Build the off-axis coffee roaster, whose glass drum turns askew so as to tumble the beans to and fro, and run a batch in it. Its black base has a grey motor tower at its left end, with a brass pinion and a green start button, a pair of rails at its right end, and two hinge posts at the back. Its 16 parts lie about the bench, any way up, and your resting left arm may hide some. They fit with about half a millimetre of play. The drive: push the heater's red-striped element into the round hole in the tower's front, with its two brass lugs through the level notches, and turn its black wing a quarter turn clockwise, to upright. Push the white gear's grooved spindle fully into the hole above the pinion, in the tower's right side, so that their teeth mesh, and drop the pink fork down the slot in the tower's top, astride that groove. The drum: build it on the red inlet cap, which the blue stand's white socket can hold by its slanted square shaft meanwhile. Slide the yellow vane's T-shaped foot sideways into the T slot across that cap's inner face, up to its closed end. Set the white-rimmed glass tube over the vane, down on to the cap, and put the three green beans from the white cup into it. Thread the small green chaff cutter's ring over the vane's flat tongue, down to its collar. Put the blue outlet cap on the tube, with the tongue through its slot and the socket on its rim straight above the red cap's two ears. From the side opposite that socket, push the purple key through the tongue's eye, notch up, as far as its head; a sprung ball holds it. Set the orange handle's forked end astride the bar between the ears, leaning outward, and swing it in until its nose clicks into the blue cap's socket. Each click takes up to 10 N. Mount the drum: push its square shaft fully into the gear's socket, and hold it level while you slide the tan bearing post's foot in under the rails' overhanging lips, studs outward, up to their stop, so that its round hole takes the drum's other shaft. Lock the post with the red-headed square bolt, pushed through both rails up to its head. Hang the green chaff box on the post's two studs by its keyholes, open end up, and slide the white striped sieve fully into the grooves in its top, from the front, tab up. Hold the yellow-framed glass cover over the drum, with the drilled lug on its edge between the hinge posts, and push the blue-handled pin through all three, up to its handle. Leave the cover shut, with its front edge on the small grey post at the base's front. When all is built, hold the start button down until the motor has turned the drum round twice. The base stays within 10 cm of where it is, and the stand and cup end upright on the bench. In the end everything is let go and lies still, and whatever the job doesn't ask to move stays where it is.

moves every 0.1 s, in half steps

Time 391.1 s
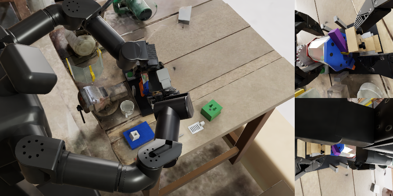C557 R509790441475576560593500538050e500712326 L501790472498592539402505483088e429701471

R518466473
R523458466502498499500
R538464456504496496500
R548472453506494495500
R543484456505496497500
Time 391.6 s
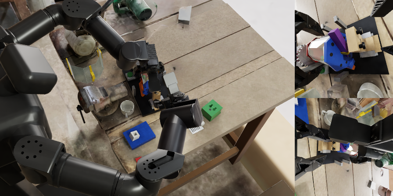C557 R516782431474575561591497542050e500708316 L501790472498592539402505483088e429701471

R547488456505496497500
R552490451506496495500 Le496512504
R551494454506498495500 Le495512507
R527500473e495514485 L498490496
R510502493e498512496 L501474493
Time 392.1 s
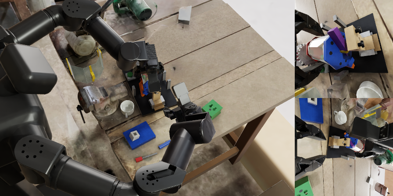C557 R525781421475573563589493544050e499709310 L500789471497592539402504483088e429702471

R499496503 L502450486499500498500
R501496502 L500436478496500497500
R501496502 L494430471489500496500
R501496502 L486432467483500497500
R501496502 L486438471483498497500
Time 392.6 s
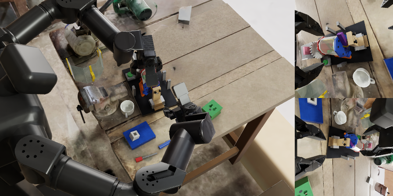C557 R525781422475573563589493544050e499709310 L498777464497595532402502483088e426695474

R502496504 L479448463480498497495
R501496502 L472456454476498497495
R501496502 L475464459479498497500
R501496502 L473478455479496495500
R501496502 L465492444475496495500
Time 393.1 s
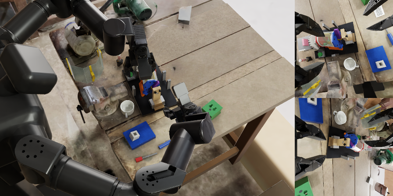C557 R525781422475573564589493544050e499709310 L490767451499599511402501480083e420694480

R501496502 L467500452478498496500
L468512455479496495500
L465524448478496496500
L463528449480496497500
L470540459485496496500
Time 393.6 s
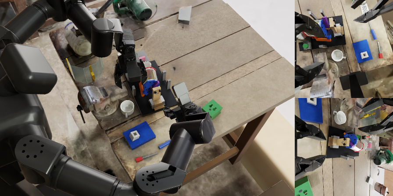C557 R525780422475573564589493544050e499709310 L483772439503600493403501476083e414702485

L475552463487498497500
L475556468488498499500
L483538480493498499500
L489532488496498500500
L495530489
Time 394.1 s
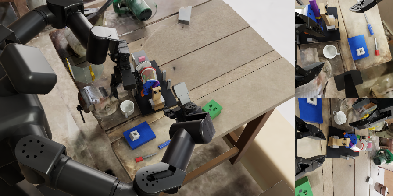C557 R525780422475573564589493544050e499709310 L479782433505599486403501475083e411712486

L493530490497498499500
L495524491
L497520495497500499500e496506502
L498516496e496502502
L498512501
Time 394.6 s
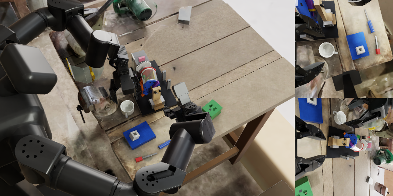C557 R525780422475573564589493544050e499709310 L478787431505599484403501475083e411715486

L499512498
L498516496499498498500
L498512496
L497506499
hold
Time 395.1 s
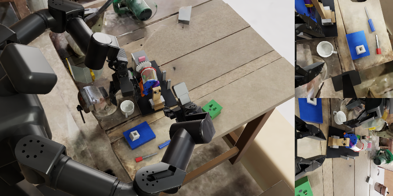C557 R525780422475573564589493544050e499709310 L477790430506599484403501474083e410717486

L502498504
L504498503
L504498503
L504498503
L504498503
L504498503
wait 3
L502514499
L501526497498502501500
L496528493
L496526496
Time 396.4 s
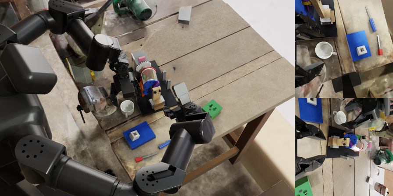C557 R525780422475573564589493544050e499709310 L478794430506598483403502474083e410719485

L497522495
L496522493
L497518495
L497516495
L497516495
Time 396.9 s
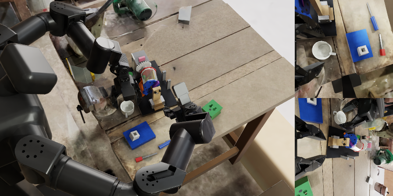C557 R525780422475573564589493544050e499709310 L478798429506598483403502474083e410721485

L497518495
L496512496500500500460
L496506497500500500460
L496502497501500502460
L496504497499500503460
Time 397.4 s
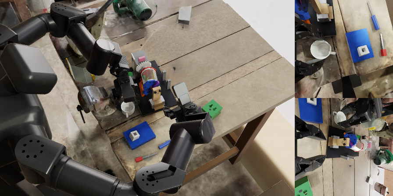C557 R525780422475573564589493544050e499709310 L478799429506598484403502474060e410722484

L496502497498500501460
L497502499500500500460
L496502497
L496502497
L496502497
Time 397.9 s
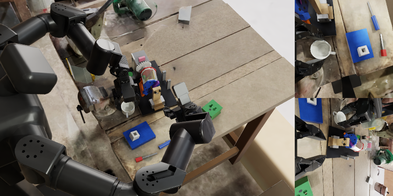C557 R525780422475573564589493544050e499709310 L478799429506598484404502474060e410722484

L496502497
L496502497
L497502499
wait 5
L497486499
L497468499
L490448485
L481438471
L469456453499502498490
